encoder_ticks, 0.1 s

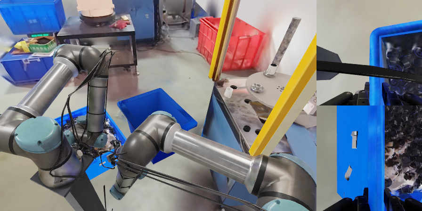R joints -12 -187 -65 26 75 106, 353 394 217, 38 60 -70, 39 59 71, 30. L joints 99 -11 132 -190 -89 44, 190 510 220, -35 -3 -94, 53 81 -23, 24. Camera -193 -134 1236, 69 29 -66, 38 -92 0
1916,-81,1303,2339,2903,3254,30,3171,1924,3546,-118,1036,2548,24

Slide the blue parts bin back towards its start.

1920,-71,1289,2357,2899,3257,0,3161,1935,3555,-127,1026,2539,0
